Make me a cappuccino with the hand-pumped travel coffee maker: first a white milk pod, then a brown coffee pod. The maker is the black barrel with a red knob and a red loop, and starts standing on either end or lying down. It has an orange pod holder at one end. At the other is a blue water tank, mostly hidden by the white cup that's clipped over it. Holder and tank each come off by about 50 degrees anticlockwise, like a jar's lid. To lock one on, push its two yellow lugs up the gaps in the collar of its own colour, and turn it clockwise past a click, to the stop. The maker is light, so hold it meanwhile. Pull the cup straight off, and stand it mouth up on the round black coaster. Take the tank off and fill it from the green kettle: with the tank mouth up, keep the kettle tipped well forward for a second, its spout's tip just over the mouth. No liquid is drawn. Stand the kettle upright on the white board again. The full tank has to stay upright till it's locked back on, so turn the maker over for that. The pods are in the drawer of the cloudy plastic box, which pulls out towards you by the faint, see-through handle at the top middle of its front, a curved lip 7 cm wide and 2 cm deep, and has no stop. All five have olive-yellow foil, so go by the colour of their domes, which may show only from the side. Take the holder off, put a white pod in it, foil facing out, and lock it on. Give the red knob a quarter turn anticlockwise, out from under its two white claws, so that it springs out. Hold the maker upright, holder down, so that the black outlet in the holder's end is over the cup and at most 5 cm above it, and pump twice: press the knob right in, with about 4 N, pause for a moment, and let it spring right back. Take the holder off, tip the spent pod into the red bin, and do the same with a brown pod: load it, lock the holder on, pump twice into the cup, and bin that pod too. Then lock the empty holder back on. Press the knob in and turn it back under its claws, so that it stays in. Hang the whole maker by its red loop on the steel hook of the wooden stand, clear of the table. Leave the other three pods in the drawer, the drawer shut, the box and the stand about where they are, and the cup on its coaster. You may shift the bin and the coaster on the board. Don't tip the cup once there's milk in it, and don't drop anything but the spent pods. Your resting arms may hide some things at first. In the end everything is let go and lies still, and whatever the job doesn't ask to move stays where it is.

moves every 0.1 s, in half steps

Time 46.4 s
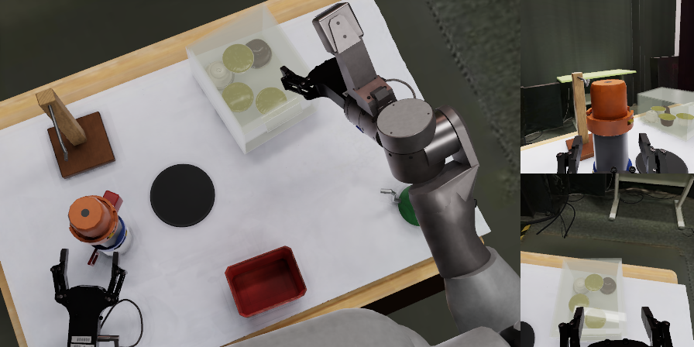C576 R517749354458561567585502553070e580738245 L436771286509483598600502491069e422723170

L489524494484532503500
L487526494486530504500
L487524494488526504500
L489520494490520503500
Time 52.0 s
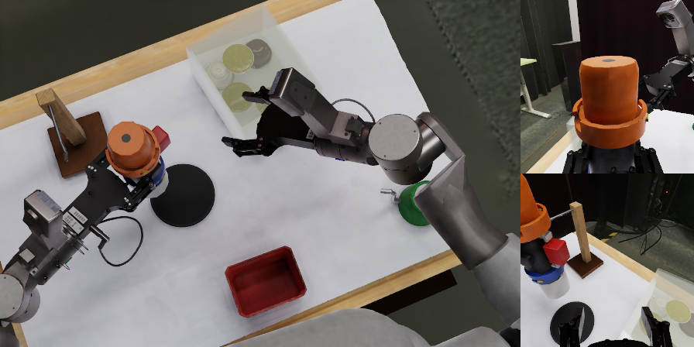C576 R490759334417547532538506592070e596732250 L458752318568501574574500432048e406719194

R467518478502478505500 L501492503
R467518478503478503500 L502492501
R452518466506468508500 L501490503
R467518478502478505500 L501492503
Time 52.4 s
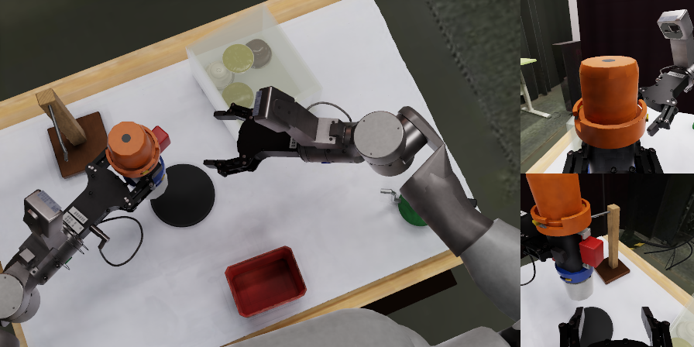C576 R481763326410541514517504598070e594732257 L458752318568501574574499432048e406719194

R472516484503480503500 L501492503
R464514475504476506500 L500492500
R464516477502478505500 L500492500
R479508488501488503500 L500492500
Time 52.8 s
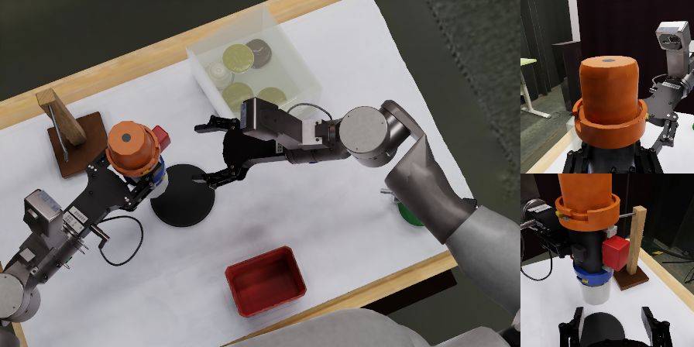C576 R475766322407538501502503600070e590733262 L458752318567501574574499433048e406719194

R482506492501490503500 L500492500
R481506487503486503500 L500492500
R481508487503488503500 L500494500
R484506492501492503500 L500496500
